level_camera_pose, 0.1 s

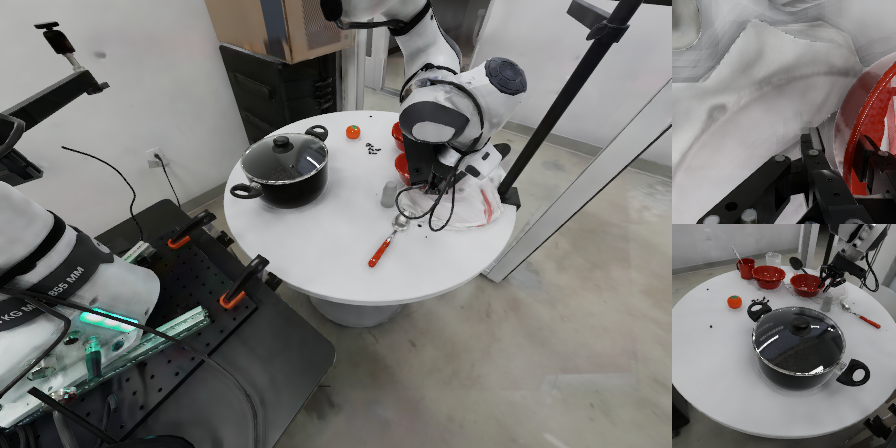R 243 435 505, 0 93 37, -3 -37 93, 25. Camera 472, -3 76 65, 100 4 0
R561609376500593537497463593025

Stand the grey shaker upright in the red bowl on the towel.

R561607377500593537497463593028
